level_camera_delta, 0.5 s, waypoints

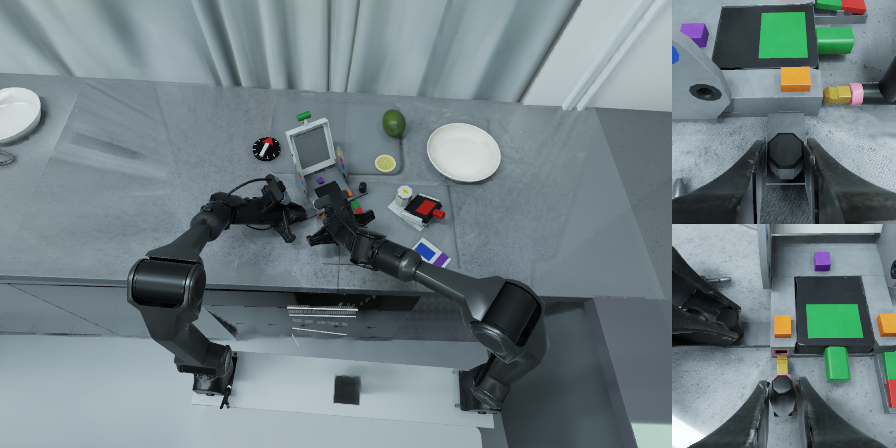R -6 807 437, -33 70 64, 89 0 46, 14. L -82 847 479, 68 65 34, 45 0 -89, 18. Camera 873, 1 88 47, 100 -1 0

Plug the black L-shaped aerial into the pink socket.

R495499507500500500486 L500500500500500500482
